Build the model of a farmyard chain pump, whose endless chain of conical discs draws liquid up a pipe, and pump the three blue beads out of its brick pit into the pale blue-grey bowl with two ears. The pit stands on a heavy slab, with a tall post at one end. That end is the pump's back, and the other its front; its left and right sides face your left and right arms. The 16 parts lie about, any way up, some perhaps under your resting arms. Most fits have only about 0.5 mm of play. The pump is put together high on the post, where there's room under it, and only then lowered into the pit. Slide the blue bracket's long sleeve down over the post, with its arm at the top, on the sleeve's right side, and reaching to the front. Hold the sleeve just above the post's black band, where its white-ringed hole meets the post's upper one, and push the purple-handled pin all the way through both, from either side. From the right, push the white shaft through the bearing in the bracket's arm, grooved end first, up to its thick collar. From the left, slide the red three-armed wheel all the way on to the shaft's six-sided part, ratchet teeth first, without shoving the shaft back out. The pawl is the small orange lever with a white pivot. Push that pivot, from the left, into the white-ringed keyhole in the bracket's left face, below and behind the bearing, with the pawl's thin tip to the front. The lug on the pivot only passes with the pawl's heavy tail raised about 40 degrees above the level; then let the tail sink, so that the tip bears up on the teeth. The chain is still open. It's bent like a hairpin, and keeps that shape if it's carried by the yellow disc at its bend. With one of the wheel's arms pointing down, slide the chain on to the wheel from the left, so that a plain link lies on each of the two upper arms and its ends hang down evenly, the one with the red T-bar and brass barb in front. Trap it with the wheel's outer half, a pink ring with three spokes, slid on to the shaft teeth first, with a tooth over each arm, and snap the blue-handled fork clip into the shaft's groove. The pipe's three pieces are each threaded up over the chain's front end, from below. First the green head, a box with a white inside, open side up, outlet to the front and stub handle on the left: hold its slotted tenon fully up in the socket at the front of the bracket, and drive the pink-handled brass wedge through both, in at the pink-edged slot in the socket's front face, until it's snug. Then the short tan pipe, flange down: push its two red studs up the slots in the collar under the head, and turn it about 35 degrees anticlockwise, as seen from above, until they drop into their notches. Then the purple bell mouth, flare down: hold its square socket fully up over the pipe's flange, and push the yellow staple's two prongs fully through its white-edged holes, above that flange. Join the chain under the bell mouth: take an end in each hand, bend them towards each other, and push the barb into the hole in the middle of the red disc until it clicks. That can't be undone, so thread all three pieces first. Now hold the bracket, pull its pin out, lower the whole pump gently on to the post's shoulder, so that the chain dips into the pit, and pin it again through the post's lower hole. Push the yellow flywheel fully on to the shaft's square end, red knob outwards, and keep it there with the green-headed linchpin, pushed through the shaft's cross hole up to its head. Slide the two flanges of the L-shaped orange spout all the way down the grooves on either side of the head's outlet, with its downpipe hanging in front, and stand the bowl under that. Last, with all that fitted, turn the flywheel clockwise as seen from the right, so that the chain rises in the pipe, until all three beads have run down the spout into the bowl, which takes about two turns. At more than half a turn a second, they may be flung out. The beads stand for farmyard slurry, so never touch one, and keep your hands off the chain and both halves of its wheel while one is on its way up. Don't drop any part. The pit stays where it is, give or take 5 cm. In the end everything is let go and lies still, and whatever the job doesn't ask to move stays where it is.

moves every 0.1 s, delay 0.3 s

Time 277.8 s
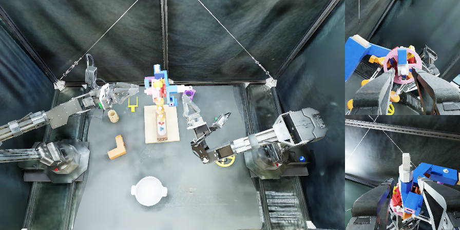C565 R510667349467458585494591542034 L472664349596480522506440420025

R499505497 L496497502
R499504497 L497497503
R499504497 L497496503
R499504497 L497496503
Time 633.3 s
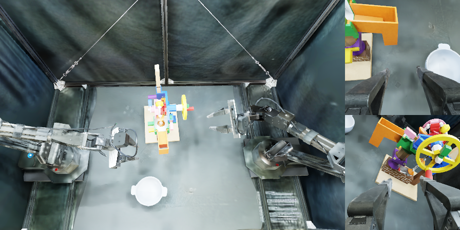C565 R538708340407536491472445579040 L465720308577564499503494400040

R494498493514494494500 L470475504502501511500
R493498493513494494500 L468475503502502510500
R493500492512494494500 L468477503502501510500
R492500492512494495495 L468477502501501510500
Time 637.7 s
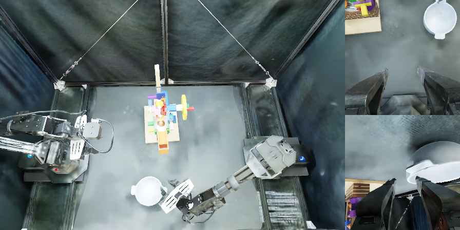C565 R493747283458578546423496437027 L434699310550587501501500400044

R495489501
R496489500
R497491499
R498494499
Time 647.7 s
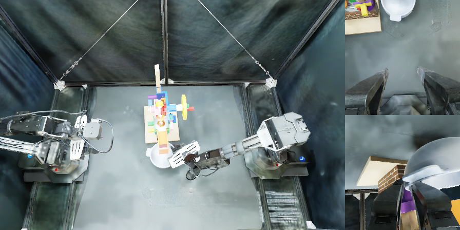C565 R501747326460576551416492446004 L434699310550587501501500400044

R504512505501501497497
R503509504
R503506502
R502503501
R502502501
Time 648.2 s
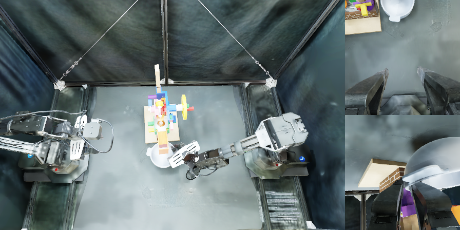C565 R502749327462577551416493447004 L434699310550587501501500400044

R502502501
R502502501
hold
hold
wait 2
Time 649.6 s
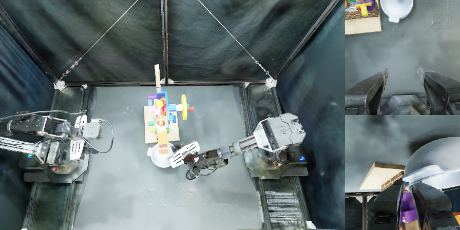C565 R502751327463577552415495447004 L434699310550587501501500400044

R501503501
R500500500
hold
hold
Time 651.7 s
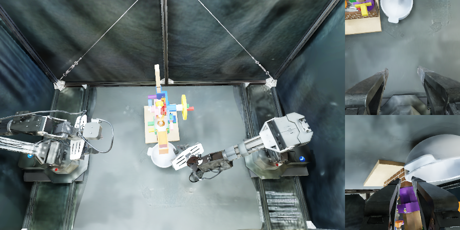C565 R506747324464577552415495448015 L434699310550587501501500400044

R499496497
R499498498
hold
hold
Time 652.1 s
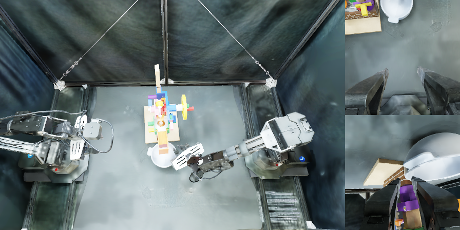C565 R506746324463577552415495448015 L434699310550587501501500400044

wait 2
R511491503493503503500
R523483507487505506500
R520484508489505506500
R519487510489505505500 L511510500502502499500
R520488509488506505500 L522520501504503497500
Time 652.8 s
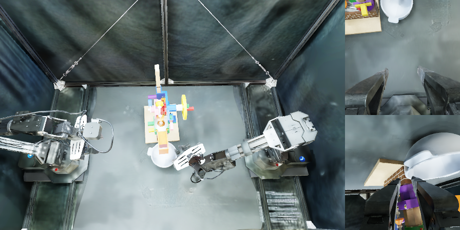C565 R507745323463578551415493448015 L434699310550587501501500400044

R521487509488506506500 L527527500505504497500
R521488510487507506500 L528529499505504496500
R521487509486506506500 L528531499506504496500
R519489509487506505500 L527529499505504496500
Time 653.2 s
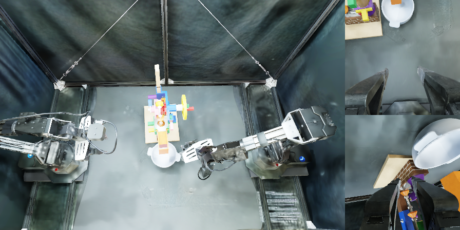C565 R515738325459582540413478456015 L438702310552585502500502400044

R518489509486507506500 L527529499505504496500
R518490508486507506500 L528529500505504496500
R517491509486508505500 L527528499505504496500
R516491509486508505505 L527529499505504496500
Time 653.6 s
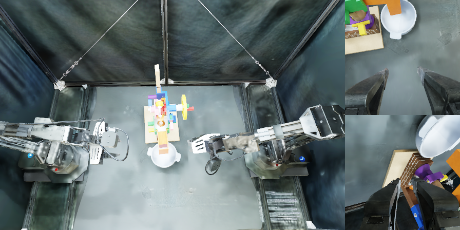C565 R522733328455584529413466465015 L449712311557582505496509400044

R515491509485508506505 L528530499506504496500
R514492508486507506500 L526528498505505496500
R515491509483509507500 L516517498503504497500
R516489510481510507500 L505508499
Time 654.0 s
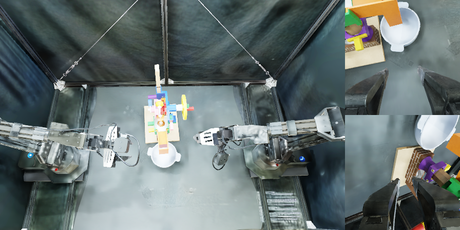C565 R528728331451585519414455476018 L459722312561579508493516401044

R516489512479511508500 L499504500
R516490512478511508500 L498503500
R513491511477511508500 L498502500
R512490511476511508500 L498502500
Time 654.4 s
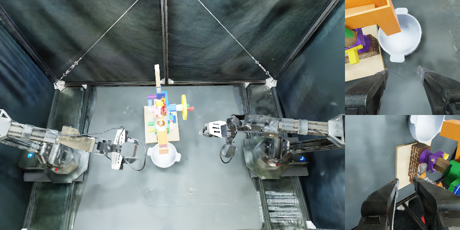C565 R533723334445583509416446488019 L465727312564576508490519402044

R510491510476511508500 L498502500
R508492511477510509500
R506492511477510509505
R505493511476510509505
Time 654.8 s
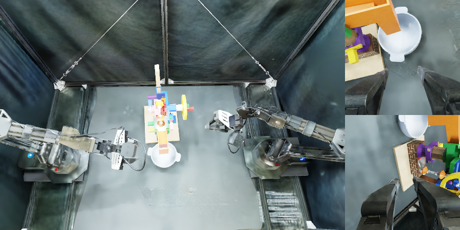C565 R539719337438578496422438510019 L464728312564576508490519402044

R503494513476510508500
R502495513477509508500
R501497513477509509500
R500497513476509509500
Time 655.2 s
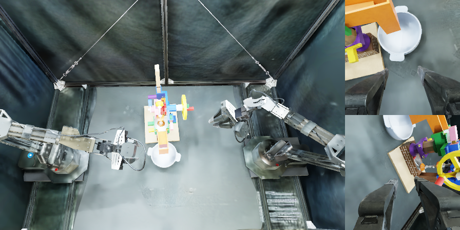C565 R542714341428567484432435535023 L464728312564576508490519402044

R498497514476510509500
R497498514477509509500
R495499514477509509505
R494500514476509509505
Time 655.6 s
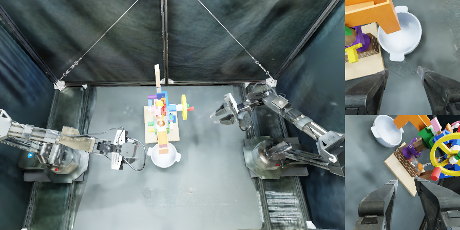C565 R543712345420555476442440556023 L464728312564576508490519402044

R492501515476510509500
R491501516476510509500
R490502516475510509500
R489503516476510510500
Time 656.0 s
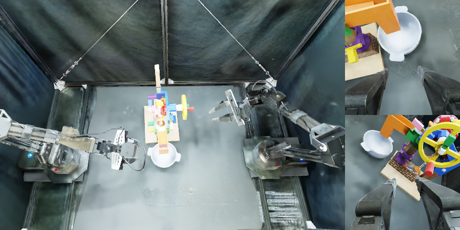C565 R541710348413540472454450573028 L464728312564576508490519402044

R488505516476510510500
R486505516476509509500
R485506515477508509500
R485507511479507508500
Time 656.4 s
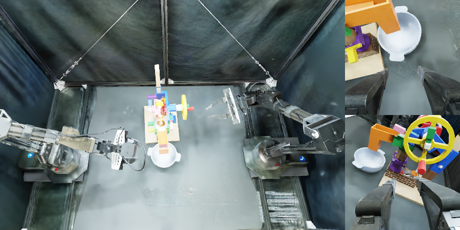C565 R537710352407524473466466588028 L464728312564576508490519402044

R487507509483506506500
R490507508486505504505
R491506506488504504505
R492506506489504503500
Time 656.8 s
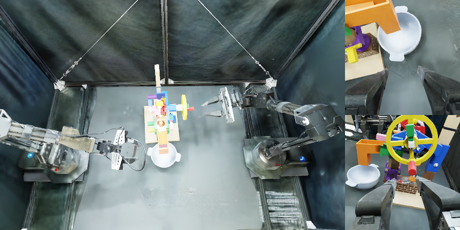C565 R532711356403509478477483596028 L464728312564576508490519402044

R493507506489503503500
R493507505489503503500
R494507505490503503500
R496506503492502502500
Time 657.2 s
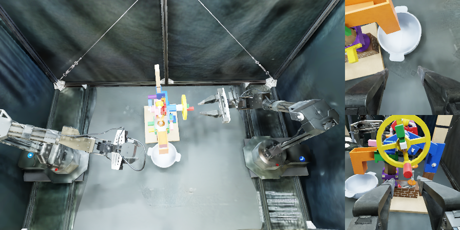C565 R529712357402503482482492598032 L464728312564576508490519402044

R498506502494501500500
R499505502496501500500
R500505501496501500500
R500506501496500500500
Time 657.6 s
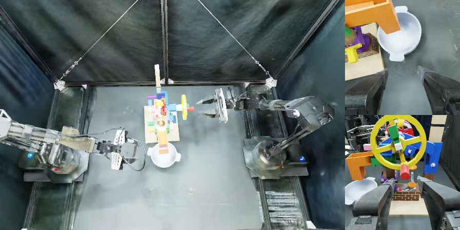C565 R527712358401499484484498599032 L464728312564576508490519402044

R500506501497500499500
R500503501
R500503501
R500502501
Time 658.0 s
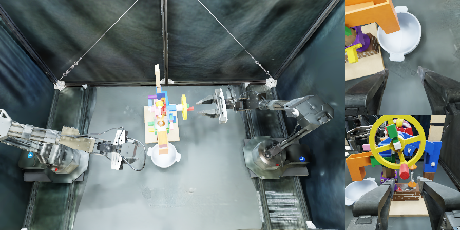C565 R527713358401499484484500599032 L464728312564576508490519402044

hold
hold
hold
R493500500
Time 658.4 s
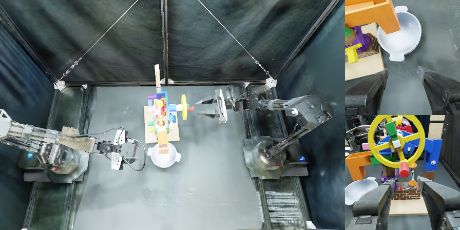C565 R527714359401499484484501599032 L464728312564576508490519402044

R488499499
R484498498
R485497500500500501500
R488495501
R490495502
R490495502
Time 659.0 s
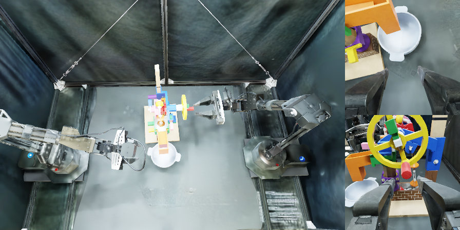C565 R525715357401500484484503599032 L464728312564576508490519402044

R489495502
R489496501
R491496502
R493495502
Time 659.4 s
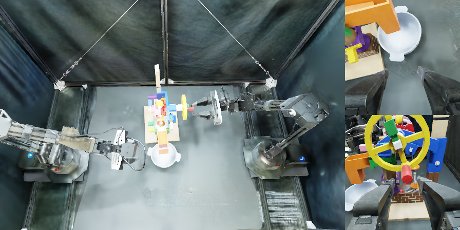C565 R522715357401500485485504599032 L464728312564576508490519402044

R495495503
R496495502
R497495502
R497495503
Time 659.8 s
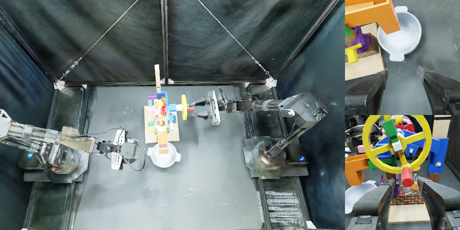C565 R519715357401500485485504599032 L464728312564576508490519402044

R498495501502500501493
R499498500501500501493
R499498500501500501486
R499498500501500501486
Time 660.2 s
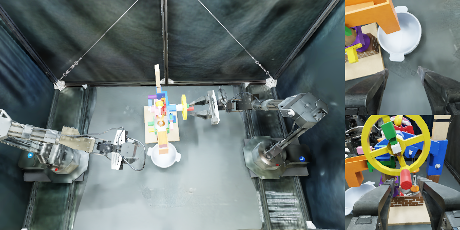C565 R519714357401499485485503599031 L464728312564576508490519402044

R500499500500500500487
R500501499500500500491
R500500500500500500494
R501500500500500500494
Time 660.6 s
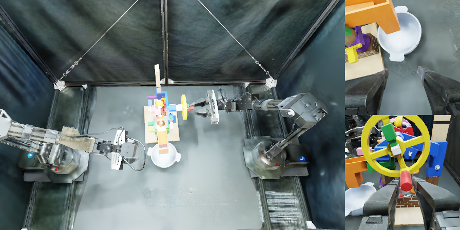C565 R518713358401499485485502599016 L464728312564576508490519402044

hold
hold
hold
hold
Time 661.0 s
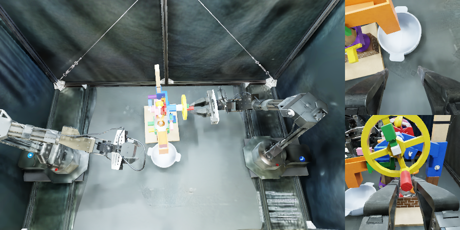C565 R518713358401499485485502599015 L464728312564576508490519402044

R500501492
R501501484
R501499478
R502497475
R502493476
R502489477
R502486480
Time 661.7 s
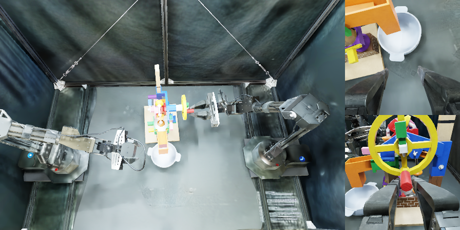C565 R519714355401499485485502599015 L464728312564576508490519402044

R502482482
R502479487
R501478490
R501478496
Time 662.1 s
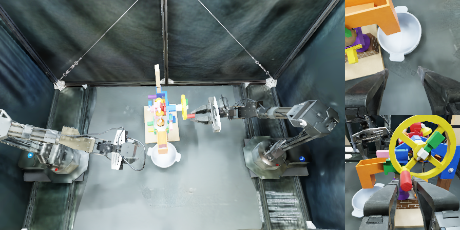C565 R519710347401500484484501599016 L464728312564576508490519402044

R501477500
R500476504
R500476509
R499478513
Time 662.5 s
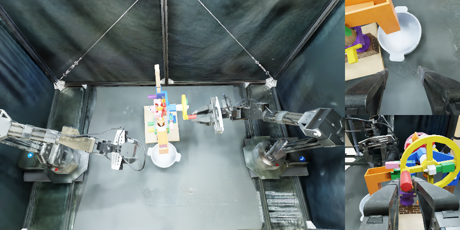C565 R520704343401499484484502599015 L464728312564576508490519402044

R499480516
R499483519
R500485522
R499489525
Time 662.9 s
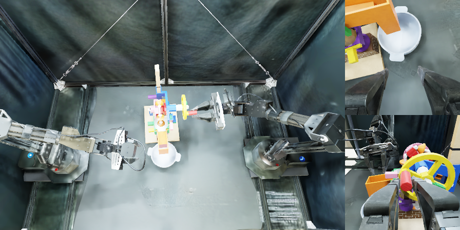C565 R519697345401499484484503599015 L464728312564576508490519402044

R499493526
R499498527
R499502527
R499507526
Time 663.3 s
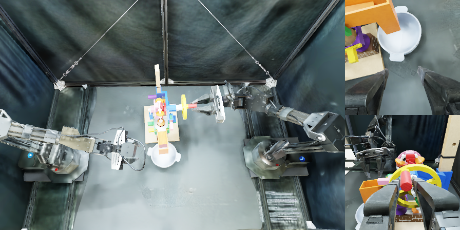C565 R519692351401499483483501599015 L464728312564576508490519402044

R499512525
R499516522
R499518519
R499520514
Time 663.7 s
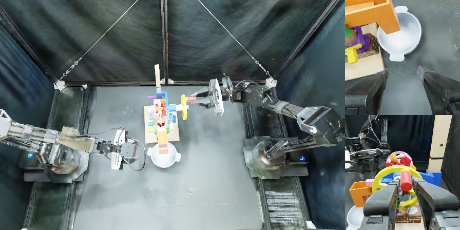C565 R518693359401498484484502599015 L464728312564576508490519402044

R500522511
R500523506
R500524503
R501524498
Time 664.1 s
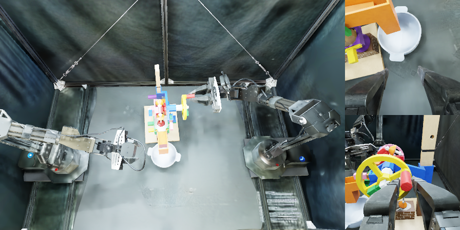C565 R518697364401498485485502599015 L464728312564576508490519402044

R501525494
R501517495
R501515492
R501514490
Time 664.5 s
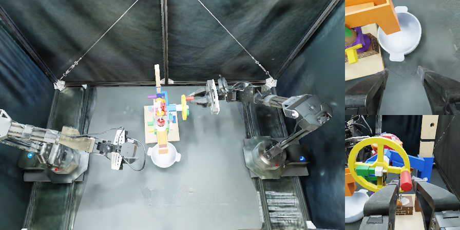C565 R518704365401498484484500599015 L464728312564576508490519402044

R501515489
R501511491
R500509491
R501508490
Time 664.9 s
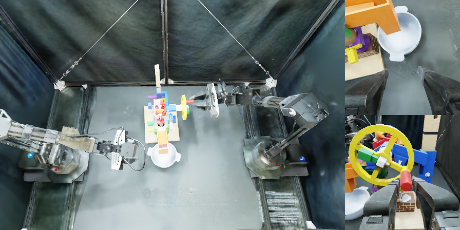C565 R518709363401498485485500599015 L464728312564576508490519402044

R501508489
R501508488
R501507488
R500506490
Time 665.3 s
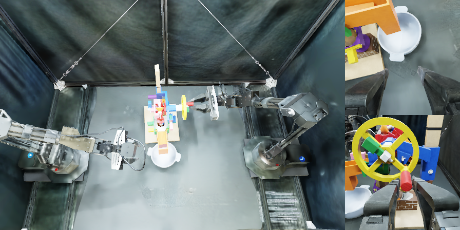C565 R518711361401498485485501599015 L464728312564576508490519402044

R500505493
R501503494
R501503494
R500503495
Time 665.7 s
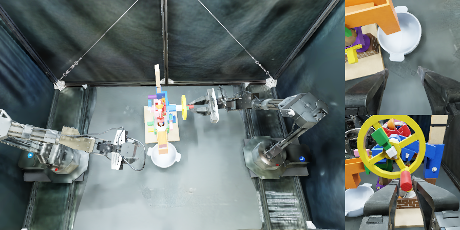C565 R518712359401498485485501599015 L464728312564576508490519402044

R500502496
R500501498
hold
hold
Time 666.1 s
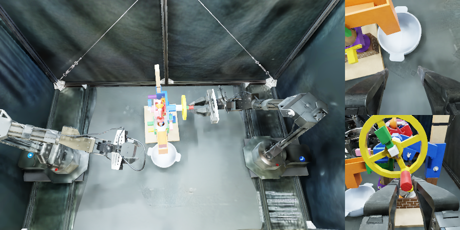C565 R518713358401498485485502599015 L464728312564576508490519402044

hold
hold
R501501492
R501502485
R501499480
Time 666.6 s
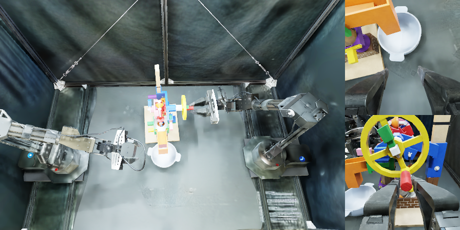C565 R518713358401498485485502599015 L464728312564576508490519402044

R502496479
R502492480
R501488482
R501485484
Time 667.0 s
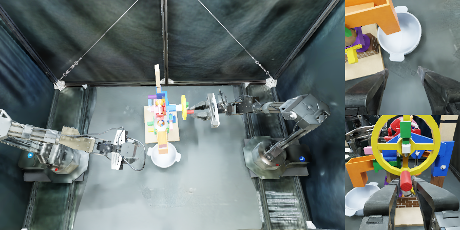C565 R519714353401499485485503599015 L464728312564576508490519402044

R501482486
R501480490
R501478493
R501477498
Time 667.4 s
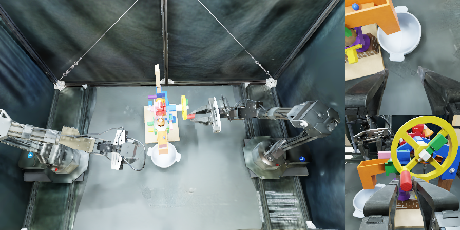C565 R519710346401499484484502599015 L464728312564576508490519402044

R500476501
R499475505
R499474508
R499474514
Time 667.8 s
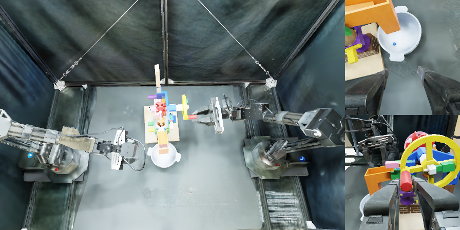C565 R520704343401500485485503599015 L464728312564576508490519402044

R499475519
R498478523
R498481526
R498484529
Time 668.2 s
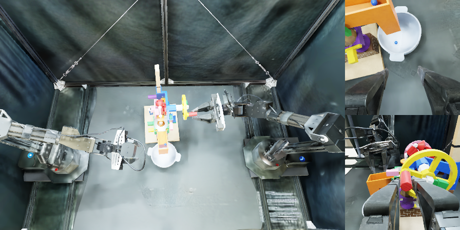C565 R520698344401500483483504599015 L464728312564576508490519402044

R499489531
R499495532
R499500533
R499506531
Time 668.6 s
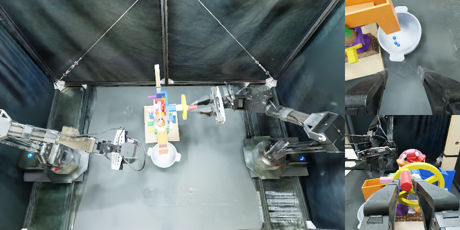C565 R519693349402499482482502598015 L464728312564576508490519402044

R498510529
R499515525
R499518521
R499520516
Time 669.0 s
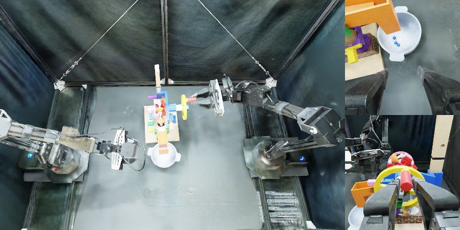C565 R518693358401497484483502599015 L464728312564576508490519402044

R499521513
R499522507
R500521504
R501522500
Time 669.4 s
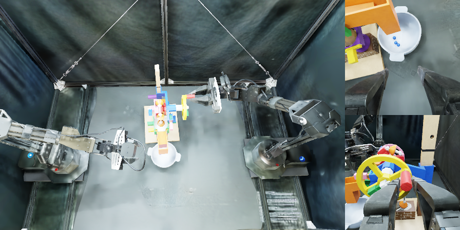C565 R518699364401498485485502599015 L464728312564576508490519402044

R501521496
R500513497
R500511494
R500510493
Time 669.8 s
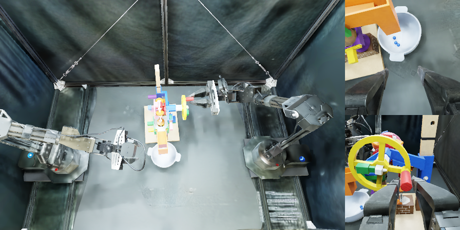C565 R518705365401498485485501599015 L464728312564576508490519402044

R500510492
R500507494
R500504495
R501504495
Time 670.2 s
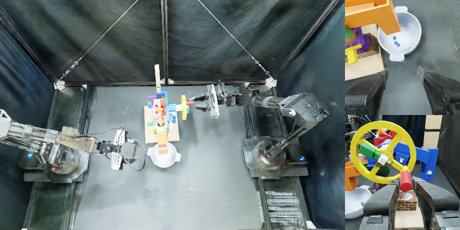C565 R518710362401499485485501599015 L464728312564576508490519402044

R500504494
R500504492
R500504492
R500503495
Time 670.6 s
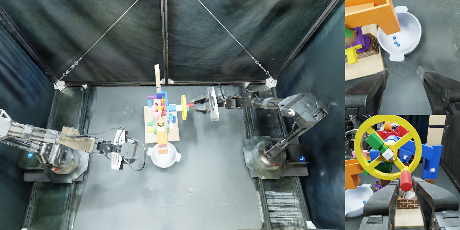C565 R518712360401499485485502599015 L464728312564576508490519402044

R501501498
hold
hold
hold
